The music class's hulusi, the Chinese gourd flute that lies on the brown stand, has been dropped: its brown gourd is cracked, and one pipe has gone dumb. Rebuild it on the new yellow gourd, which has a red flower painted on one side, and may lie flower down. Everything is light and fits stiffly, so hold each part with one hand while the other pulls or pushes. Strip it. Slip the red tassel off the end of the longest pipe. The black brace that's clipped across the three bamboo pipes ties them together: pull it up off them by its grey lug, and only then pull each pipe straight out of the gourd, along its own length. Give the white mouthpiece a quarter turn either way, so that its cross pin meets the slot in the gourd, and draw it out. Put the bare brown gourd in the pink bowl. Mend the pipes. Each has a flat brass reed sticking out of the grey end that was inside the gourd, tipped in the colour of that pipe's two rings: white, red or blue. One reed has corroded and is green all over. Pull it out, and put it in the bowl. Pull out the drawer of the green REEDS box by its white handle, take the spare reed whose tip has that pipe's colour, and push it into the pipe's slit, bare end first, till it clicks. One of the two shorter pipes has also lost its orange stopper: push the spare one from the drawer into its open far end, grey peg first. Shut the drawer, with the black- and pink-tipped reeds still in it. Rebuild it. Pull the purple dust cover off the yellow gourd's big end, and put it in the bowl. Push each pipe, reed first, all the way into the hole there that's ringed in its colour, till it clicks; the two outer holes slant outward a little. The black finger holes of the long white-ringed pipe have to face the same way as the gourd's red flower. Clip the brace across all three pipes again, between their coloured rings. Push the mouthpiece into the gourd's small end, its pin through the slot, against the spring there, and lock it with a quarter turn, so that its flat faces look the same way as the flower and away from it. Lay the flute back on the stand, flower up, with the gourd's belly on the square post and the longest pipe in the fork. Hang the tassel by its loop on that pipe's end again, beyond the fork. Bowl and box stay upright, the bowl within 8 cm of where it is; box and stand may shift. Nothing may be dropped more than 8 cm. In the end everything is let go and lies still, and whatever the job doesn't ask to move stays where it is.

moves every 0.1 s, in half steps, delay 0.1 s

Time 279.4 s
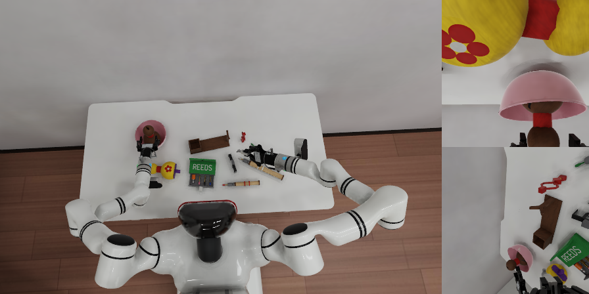C573 R521765330423553536519573434011e608685267 L414796356491548587400496492060e386724260

L497498490507458424500
L498500500508452414500
L500502498508452412500
L498500498508452414500e524538438
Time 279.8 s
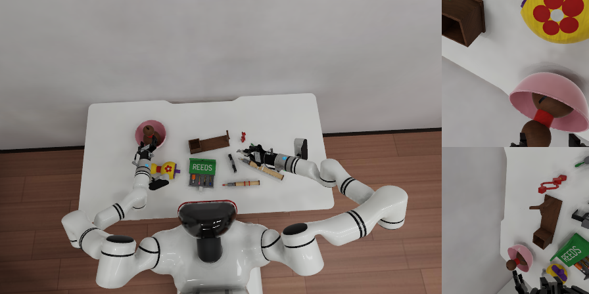C573 R521765330423553536519573434011e608685267 L414795354491548587419547466060e386728251

L498500498508452414500e530540439
L507506471499472442488
L514510441491494471488
L511508449490500483493
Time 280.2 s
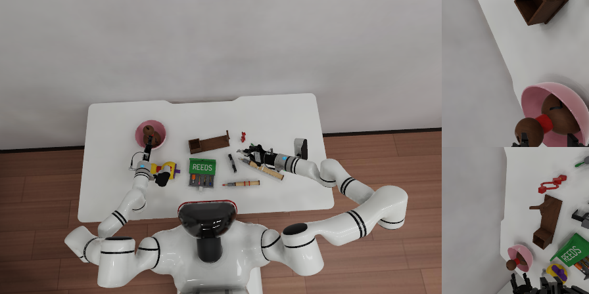C573 R521765330423553536519573434011e608685267 L415796350493551586462579451053e389733240

L511512447489500485500
L514516437488498483500
L515522427484498480500
L508512457491500487500
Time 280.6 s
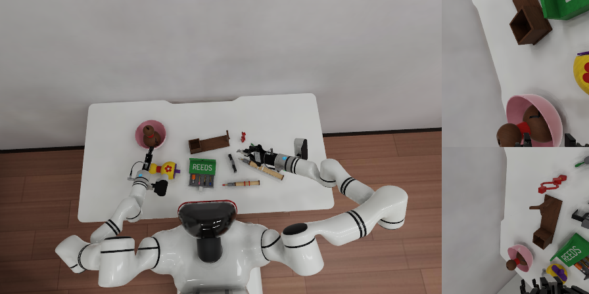C573 R521765330423553536519573434011e608685267 L418798338500558581473578444049e386729234

L506516458491498489500
L511524447487496485500
L512526441485496485500
L508520453489498489500
